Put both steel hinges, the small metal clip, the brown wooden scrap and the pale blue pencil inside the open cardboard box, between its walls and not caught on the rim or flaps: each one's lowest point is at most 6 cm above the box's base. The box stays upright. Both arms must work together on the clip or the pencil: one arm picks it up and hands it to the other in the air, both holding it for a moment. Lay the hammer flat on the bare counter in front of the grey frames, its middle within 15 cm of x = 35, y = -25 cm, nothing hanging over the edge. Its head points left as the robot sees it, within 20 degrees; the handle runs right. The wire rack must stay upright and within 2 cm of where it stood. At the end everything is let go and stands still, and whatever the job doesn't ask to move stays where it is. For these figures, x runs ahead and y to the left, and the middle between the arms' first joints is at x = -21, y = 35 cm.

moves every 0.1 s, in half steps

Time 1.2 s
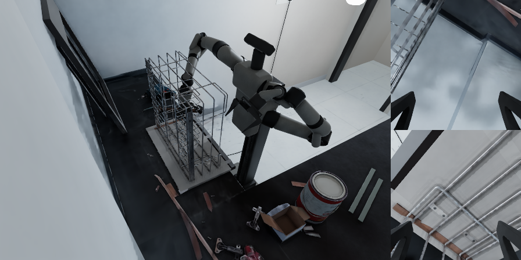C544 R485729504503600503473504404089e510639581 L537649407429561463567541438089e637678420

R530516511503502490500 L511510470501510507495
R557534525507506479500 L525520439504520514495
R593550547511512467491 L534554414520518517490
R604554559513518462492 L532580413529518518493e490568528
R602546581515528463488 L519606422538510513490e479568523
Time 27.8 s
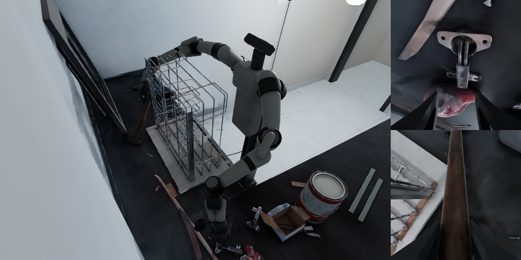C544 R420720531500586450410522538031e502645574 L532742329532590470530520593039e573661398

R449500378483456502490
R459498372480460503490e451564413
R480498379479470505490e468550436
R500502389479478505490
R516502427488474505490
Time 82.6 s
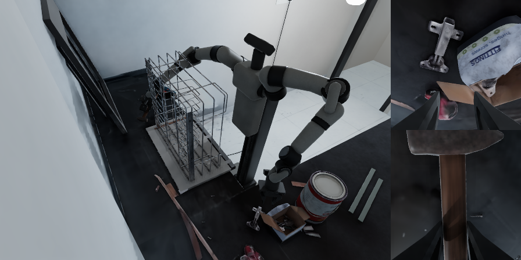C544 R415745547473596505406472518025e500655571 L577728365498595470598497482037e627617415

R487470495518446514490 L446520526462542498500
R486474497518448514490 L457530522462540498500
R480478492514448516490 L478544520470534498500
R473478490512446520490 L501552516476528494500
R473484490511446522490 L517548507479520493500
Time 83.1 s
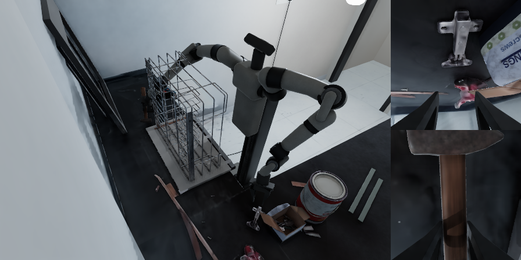C544 R413743543460592500413462468025e502652574 L570736368486582445588485456038e625621412

R479492493510450519490 L526542498481516492500
R481496497508460515490 L519526499491508495500
R479492500507468513490 L508512502
R481486501504482509490
R483482498501496507490
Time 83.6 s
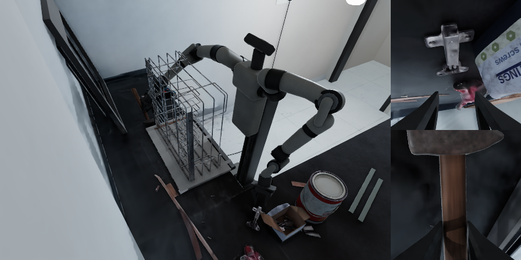C544 R411745543455589493428460443025e503653575 L573740368485579441586480452038e623624410

R487482495499500506490
R488482498497500505490
R488482498497500505490
R488484496497500505490
R489486494
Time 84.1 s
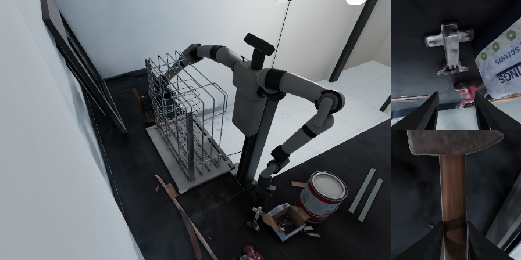C544 R411744543454588493429458443025e503653575 L573740367485579441586480452038e623624410

R491488495
R495490497
R498496499
hold
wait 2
R496520500500500500505 L499526493
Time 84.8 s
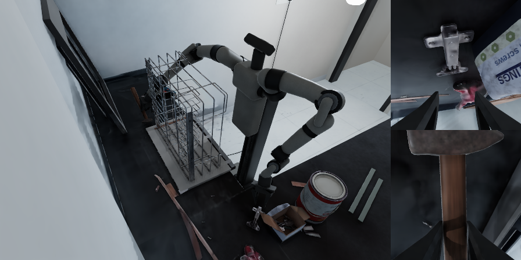C544 R409743542453588492430457444025e502653574 L573741367485579440586480452038e622625409

R494538499 L499552486500502500500
R489552499 L495562488
R492556494 L489554490
R494550495 L487538491
R500546496 L489528494
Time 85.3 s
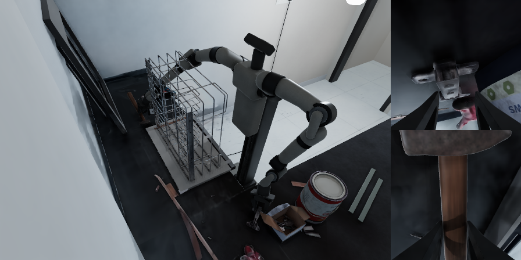C544 R404749542450586492430455444025e500659571 L574753364486579440585479452038e616633403

R510538498502498496517 L491520495
R514528499502498496517 L489516494
R513520500502498496512 L492508498
R512518504 L491502500
R521492507 L491498500501500503495
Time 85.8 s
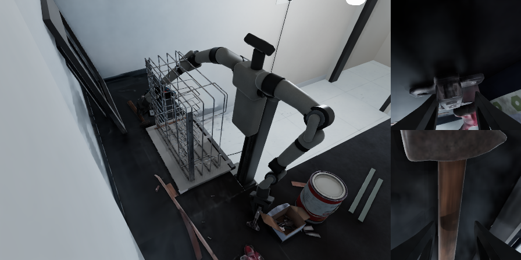C544 R404751541450586492431455444041e500661570 L574756363486579440585479452038e614636402

R531464510 L493500501501500503495
R532438530501504489500 L494500499502500501491
R522418552501508485500 L494498499502500501491
R519420558501508480500 L494498499500502500491
R524436553502506479500 L497500501500502500491
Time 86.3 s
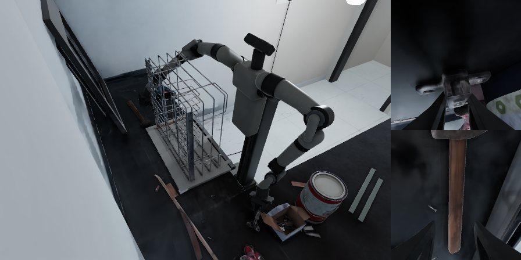C544 R411735548460591492424462447041e504647577 L573756363486579440585479452022e614635402

R523454542501504480500 L494476503504496502491
R522464532500504482500 L487452507506490505491
R510480519501502489500 L466442509510474515495
R502492513 L456448506512462520495
R506506505 L450442496513454523495
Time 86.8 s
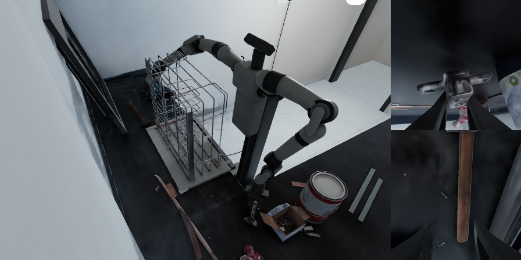C544 R413728552468594491421468448041e506641579 L566748367488584447595493468020e617630404

R508508506 L454434480512448524505
R507508508 L468424454508444524500
R508508506 L480424449508446523500
R506506505 L501432451510444519500
R503504504 L511436449510444519500
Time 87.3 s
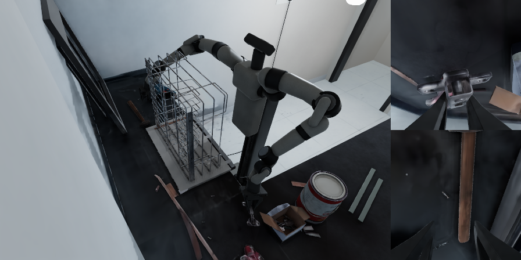C544 R414728552469595492421469447041e506641579 L560732358495589454598514517020e619624407

R502504501 L526448455512444515500
L538456459513442514500
L545464467516442513500
L546470472517444511500
L549476476519444512500
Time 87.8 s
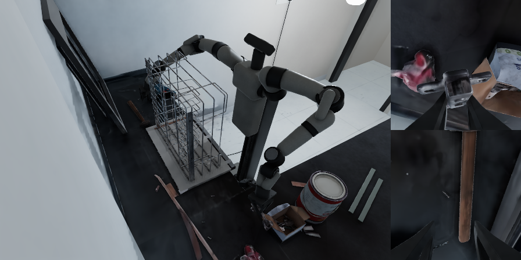C544 R414728553469595492421469448041e506641579 L568724351503595470575518564020e621621409

L551478480518444514500
L551482484519444512500
L550486486519444512500
L547490488519446515500
L548494494519446515500
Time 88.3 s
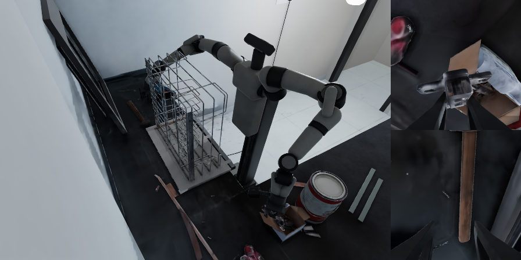C544 R414728553469595492421469448041e506641579 L579722349500599490534510594020e622619410

L549498497520444513500
L548502498520444513500
L547504500520448513500
L545504501519450512500
L539502503518456509500
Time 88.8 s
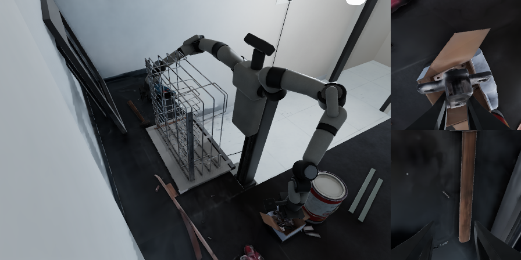C544 R414728553469595492421469448041e506641579 L589723349488599505488494599020e623619410

L535504503516462508500
L528502503512468507500
L525502504511474506500
L516500504505486503500
L512500502
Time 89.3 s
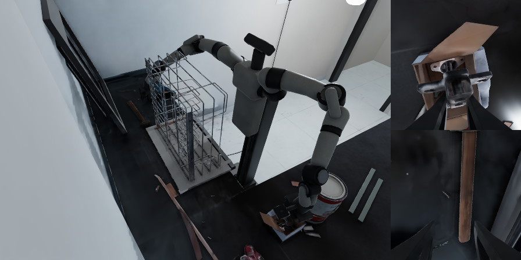C544 R414728553469595492421469448041e506641579 L593723348481598509469485594020e622619410

L505500503
L505500503
L504500505
L504500505
L505500503
L504500502
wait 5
L512526504
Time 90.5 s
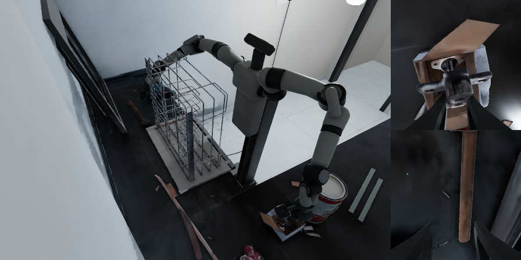C544 R414728553469595492421469448041e506641579 L594723348481598509468485594020e622619410

L520552508500504500500
L527562510
L516554508
L507542504
L507534504
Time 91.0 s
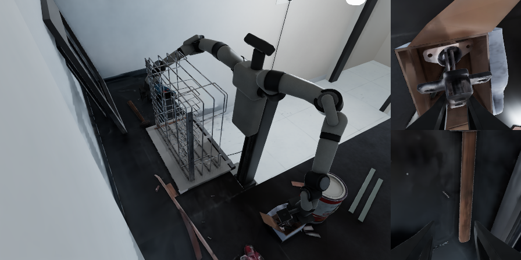C544 R414728553469595492421469448041e506641579 L600736351482598510469485594020e620623407

L502520501500502500514
L496508498500502500511
L496502495499502502507
L495500497
L495502497
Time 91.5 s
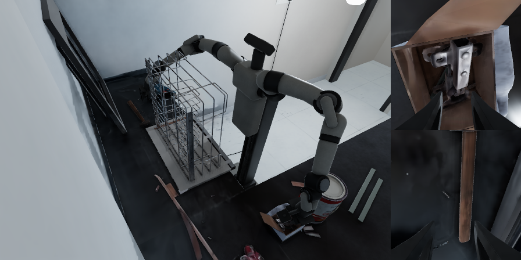C544 R414728553469595492421469448041e506641579 L601737351482598510469485594031e620624407

L496502498
L496502498
hold
L501474498
L504448497
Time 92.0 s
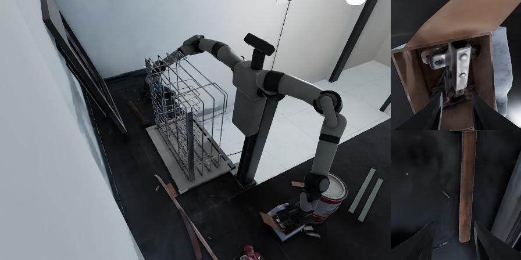C544 R414728553469595492421469448041e506641579 L600736352482598511470484594031e620623407

L505424496
L507414488
L503418490
L504426493
L505438496
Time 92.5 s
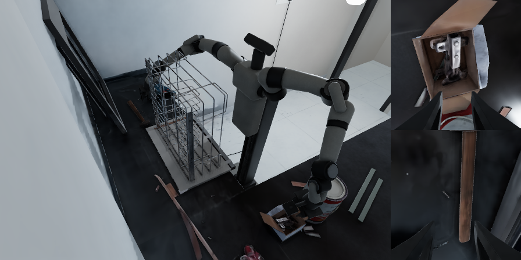C544 R414728553469595492421469448041e506641579 L602718350482598511470484594031e626616414

L504446497
L503470499
L501486498
L500494500
L500494500
L500494500
L500496500
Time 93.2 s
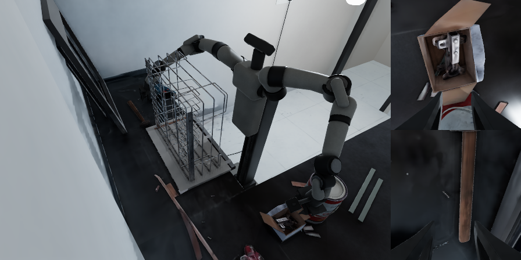C544 R414728553469595492421469448041e506641579 L602714350482598510470484594031e628614416

L498496499
hold
hold
hold
hold
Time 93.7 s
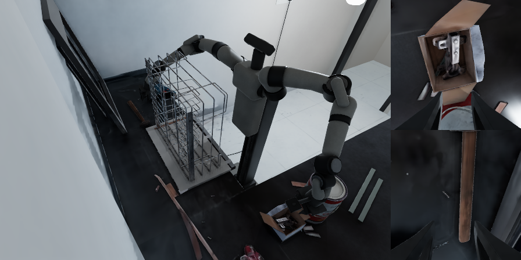C544 R414728553469595492421469448041e506641579 L602713350482598510470485594031e628614417

hold
hold
hold
hold
hold
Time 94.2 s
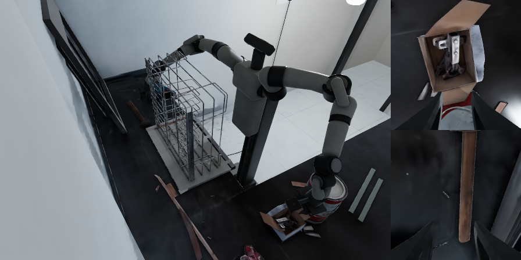C544 R414728553469595492421469448041e506641579 L602713350482598510470485594031e628614417

hold
hold
hold
hold
hold
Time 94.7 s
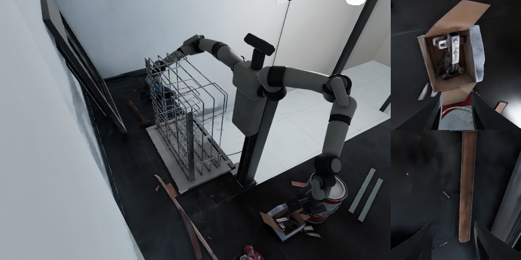C544 R414728553469595492421469448041e506641579 L602713350482598510470485594031e628614417

done
